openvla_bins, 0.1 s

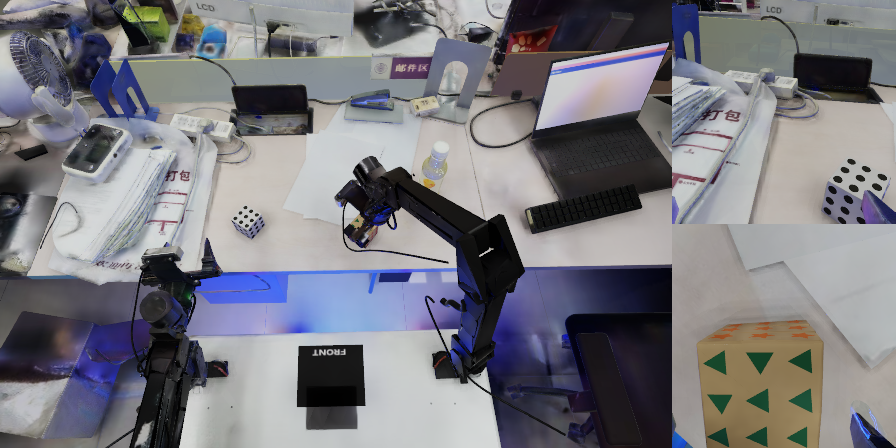R 80 6 1000, -15 34 93, 64 -68 35, 87. L -330 48 885, -6 -84 54, 99 -12 -6, 88. Camera 951, -2 -48 -88

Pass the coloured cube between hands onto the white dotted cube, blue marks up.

126 130 134 129 128 128 255 128 128 128 128 128 128 255
